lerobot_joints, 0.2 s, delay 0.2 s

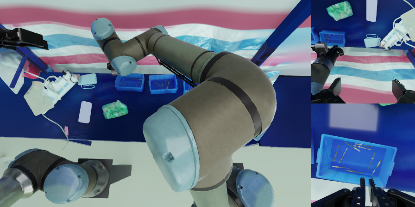R joints 124 -56 84 -123 -93 27, 512 193 79, 9 0 -100, -13 99 -1, 9. L joints 73 -127 111 -103 -83 -16, 369 364 433, 49 0 -87, -2 100 -2, 88. Camera 74 -5 768, 36 4 -93, 3 -100 -3
{"right_j1.pos": 124.2, "right_j2.pos": -56.2, "right_j3.pos": 84.3, "right_j4.pos": -123.2, "right_j5.pos": -93.5, "right_j6.pos": 27.3, "right_grip.pos": 10, "left_j1.pos": 72.9, "left_j2.pos": -127.3, "left_j3.pos": 111.2, "left_j4.pos": -103.0, "left_j5.pos": -82.5, "left_j6.pos": -15.7, "left_grip.pos": 100}

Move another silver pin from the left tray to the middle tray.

{"right_j1.pos": 125.0, "right_j2.pos": -55.3, "right_j3.pos": 83.2, "right_j4.pos": -122.9, "right_j5.pos": -93.7, "right_j6.pos": 28.0, "right_grip.pos": 10, "left_j1.pos": 72.9, "left_j2.pos": -127.3, "left_j3.pos": 111.2, "left_j4.pos": -103.0, "left_j5.pos": -82.5, "left_j6.pos": -15.7, "left_grip.pos": 100}
